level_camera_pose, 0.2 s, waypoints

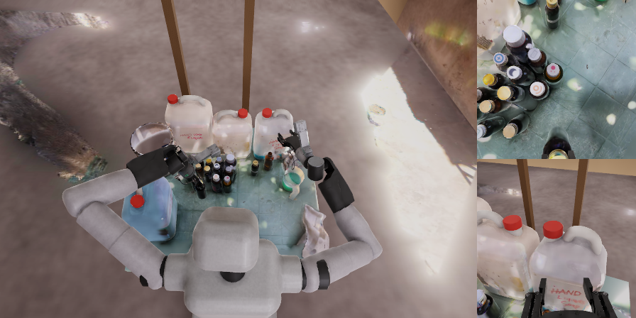R 217 974 770, -31 35 89, 94 0 33, 49. L -164 1085 582, 20 97 15, 57 1 -82, 28. Camera 1310, 1 84 55, 100 -1 0
R554743442469535589594500533049 L459771395520597515557501418028

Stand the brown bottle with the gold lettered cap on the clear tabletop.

R554743442470535589595500533050 L469778394521597514554500416000
